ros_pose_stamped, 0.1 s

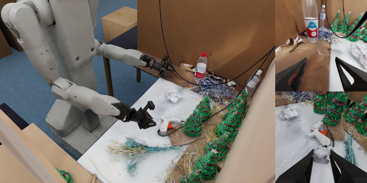R 653 -53 77, 50 60 -63, 81 -58 10, 42. L 531 409 52, 95 21 -23, 23 -97 7, 83. Base. Camera 959 -627 930, -41 59 -70, 82 58 0
right_pose: {position: {x: 0.6528, y: -0.0528, z: 0.0772}, orientation: {x: -0.792, y: -0.430, z: -0.402, w: 0.159}}
right_gripper: {position: 0.0418}
left_pose: {position: {x: 0.5308, y: 0.4093, z: 0.0525}, orientation: {x: -0.776, y: -0.111, z: -0.619, w: 0.045}}
left_gripper: {position: 0.0831}
base: {forward: 0.0000, left: 0.0000, turn_left: 0.000}

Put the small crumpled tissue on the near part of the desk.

right_pose: {position: {x: 0.6261, y: -0.0065, z: 0.0716}, orientation: {x: -0.798, y: -0.395, z: -0.432, w: 0.147}}
right_gripper: {position: 0.0366}
left_pose: {position: {x: 0.5478, y: 0.4513, z: 0.0647}, orientation: {x: -0.758, y: -0.153, z: -0.624, w: 0.113}}
left_gripper: {position: 0.0840}
base: {forward: 0.0000, left: 0.0000, turn_left: 0.001}
